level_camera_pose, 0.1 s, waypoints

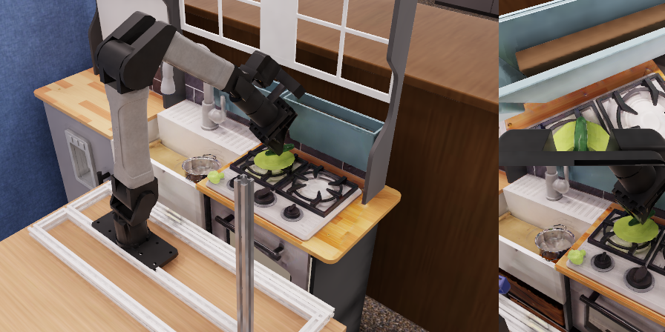R 61 707 1065, 58 76 28, 43 1 -90, 15. Camera 762, 0 58 82, 100 0 0
R515677516558576528543501410015

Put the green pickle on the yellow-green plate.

R513679515557578527543500410000
